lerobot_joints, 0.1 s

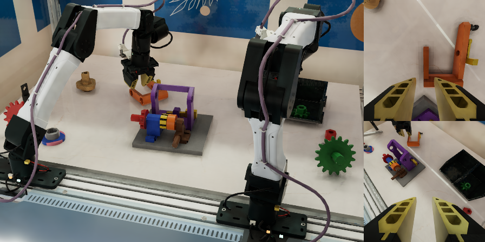R joints -10 69 68 -63 -35 -49, 270 -251 229, 44 51 -74, 75 -66 -1, 27. L joints -21 136 122 -71 -12 -69, 458 161 64, 15 17 -97, 75 -66 0, 31. Camera -816 -344 756, 82 23 -52, 27 -96 0
{"right_j1.pos": -9.8, "right_j2.pos": 68.6, "right_j3.pos": 67.7, "right_j4.pos": -63.3, "right_j5.pos": -34.8, "right_j6.pos": -49.3, "right_grip.pos": 30, "left_j1.pos": -21.5, "left_j2.pos": 136.5, "left_j3.pos": 121.6, "left_j4.pos": -70.6, "left_j5.pos": -11.8, "left_j6.pos": -68.7, "left_grip.pos": 33}

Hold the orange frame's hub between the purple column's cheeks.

{"right_j1.pos": -9.8, "right_j2.pos": 68.6, "right_j3.pos": 67.7, "right_j4.pos": -63.3, "right_j5.pos": -34.8, "right_j6.pos": -49.3, "right_grip.pos": 30, "left_j1.pos": -21.3, "left_j2.pos": 137.4, "left_j3.pos": 119.6, "left_j4.pos": -67.6, "left_j5.pos": -11.6, "left_j6.pos": -68.4, "left_grip.pos": 34}
